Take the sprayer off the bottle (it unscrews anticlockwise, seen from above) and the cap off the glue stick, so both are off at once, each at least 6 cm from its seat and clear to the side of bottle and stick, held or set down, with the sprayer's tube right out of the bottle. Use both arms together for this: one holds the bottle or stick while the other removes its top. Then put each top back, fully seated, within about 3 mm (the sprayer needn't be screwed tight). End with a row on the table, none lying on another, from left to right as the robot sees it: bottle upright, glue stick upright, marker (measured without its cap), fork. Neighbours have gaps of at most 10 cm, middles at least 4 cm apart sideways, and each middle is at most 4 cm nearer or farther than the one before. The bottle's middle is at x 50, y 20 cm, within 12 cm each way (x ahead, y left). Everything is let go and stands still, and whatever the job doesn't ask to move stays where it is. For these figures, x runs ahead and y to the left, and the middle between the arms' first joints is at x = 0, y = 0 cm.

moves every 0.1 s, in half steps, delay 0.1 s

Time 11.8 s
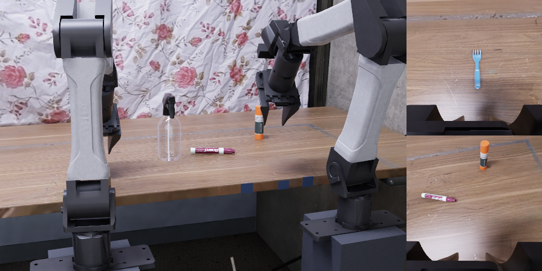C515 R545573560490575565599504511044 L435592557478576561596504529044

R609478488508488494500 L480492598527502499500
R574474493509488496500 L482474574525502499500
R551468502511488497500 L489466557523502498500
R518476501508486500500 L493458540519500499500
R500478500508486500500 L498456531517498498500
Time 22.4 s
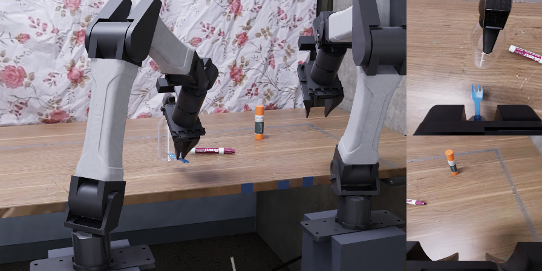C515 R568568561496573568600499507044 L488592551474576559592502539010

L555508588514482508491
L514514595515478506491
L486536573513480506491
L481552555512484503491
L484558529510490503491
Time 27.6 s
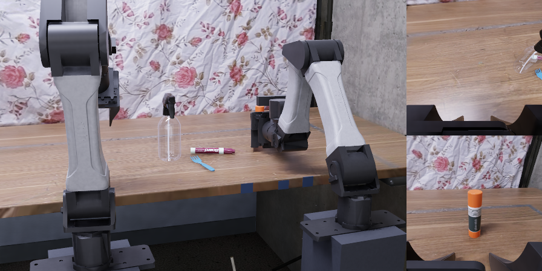C515 R543600621485509599599499515055 L439567535488570571599501516046

R501508519 L502512471492510498500
R500498506500500500500 L506510485494504498500
R499482504505502504500 L502506494496498499500
R499482504 L500506494496496499500
R501484504 L500506494
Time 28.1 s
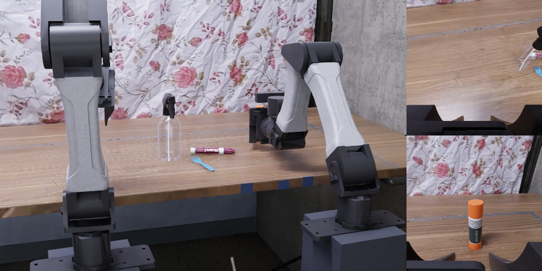C515 R542597624485506599599500515055 L438567534491569572599501511046

R501484504 L498506493496496499500
R501484504 L498506493496496499500
R501484504 L500506494
R501484504 L500506494
R501484504 L500506494
R499484504 L498506493496496499500
R499484504 L500506494
R499484504 L498506493496496499500
R501484504 L498504493
R501486504 L498506493496496499500
R501486502 L500506494
R499486502 L500506494
R499488502 L500506494
R499488502 L498506493497496497500
R501488502 L498506493496496499500
R501488502 L500506494
R501488502 L500506494
R501488502 L498506493
R501490502 L498506493497496497500
R499490502 L500506494496496499500
R499490502 L500506494
R499492502 L500506494
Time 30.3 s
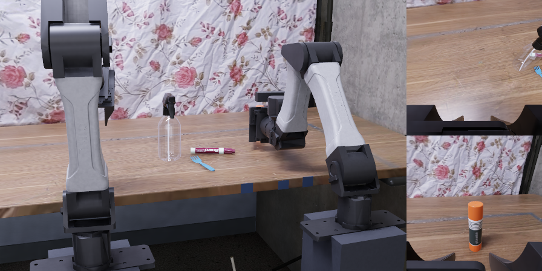C515 R542597624485504599599500515055 L438567534491569572599501512046

R501492502 L498506493497496497500
R501492502 L498504493
R501492502 L500506494
R501492502 L500506494
R499492502 L500506494
R499492502 L500506494
R499492502 L500506494
R501492502 L500506494
R503518519495500496500 L499502498498498499500
R505546536487498494500 L498500499500500500500
R500548554487498494500
R503570557481498493500
R503588542475498491500
R500590531475496491500
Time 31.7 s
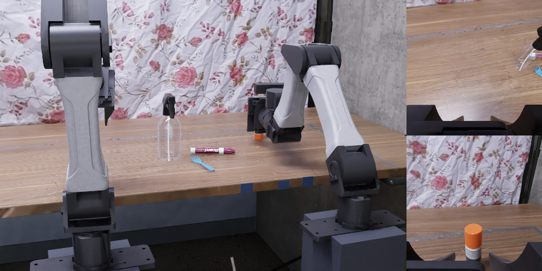C515 R541591635487498599599501513055 L438567534491569572599501512046

R498582514477496492460
R497576503481496493460
R499574496481496493460
R500574494481496493477
R500576494481496493478
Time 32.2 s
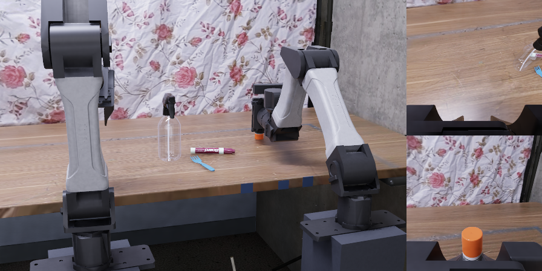C515 R541592638487499599599501513023 L438567534491569572599501512046

R500578494479496492478
R499536489483496493490
R499492487485496494490
R499474487487496494490
R499458489489496495490
R499470489493496496490
R499498489491496495490
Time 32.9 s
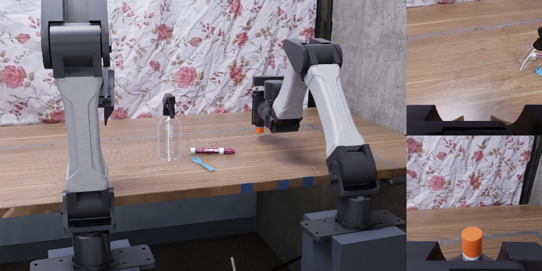C515 R541585638487500599599501513023 L438567534491569572599501512046

R498528493489496495490
R499542496490498497490
R499538496490498497490
R499536496490498497490
R499536496490498497490
R499536496490498497490
R499536496490498497490
R499536496490498497490
R499536496490498497490
R499536496492498498490
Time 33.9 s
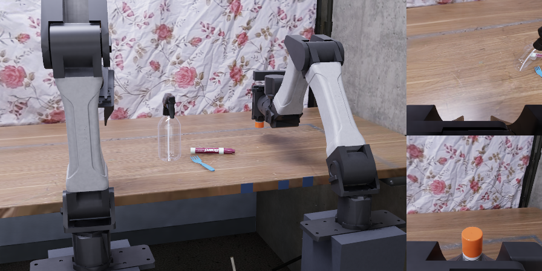C515 R541583638487500599599501513023 L438567534491569572599501512046

R499534498492498498490
R499532498492498498490
R499532498492498498490
R499532498492498498490
R499530498494498498490
R499530498494498498490
R499528498494498498490
R499522498
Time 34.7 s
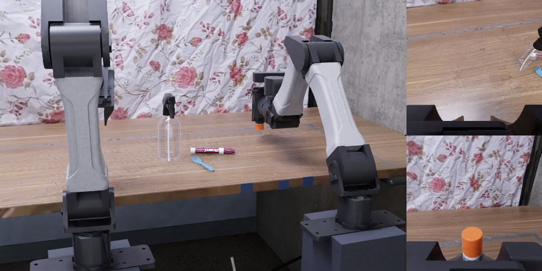C515 R541585638487501599599500513023 L438567534491569572599501512046

R499520498
R499520498
R499518498
R499518498
R499514498
R499510498
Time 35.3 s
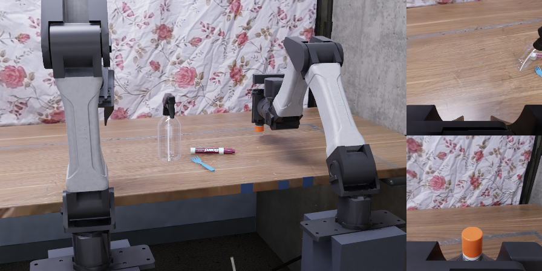C515 R541586638487502599599500513023 L438567534491569572599501512046

R501508498
R501508498
R501508498
R501508498
R501508498
R501508498
R501508498
R502506499
R502504499
hold
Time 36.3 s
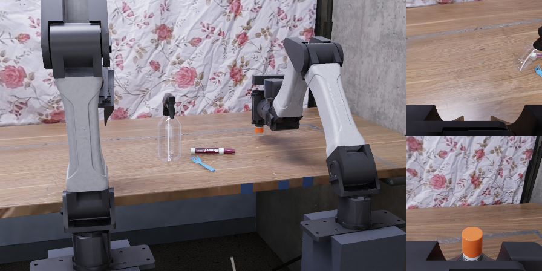C515 R541587638486503599599500514023 L438567534491569572599501512046

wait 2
R480478482505492497490
R459454466511482497490
R435438433516472496490
R420400414523466498490
R394384386525458499490
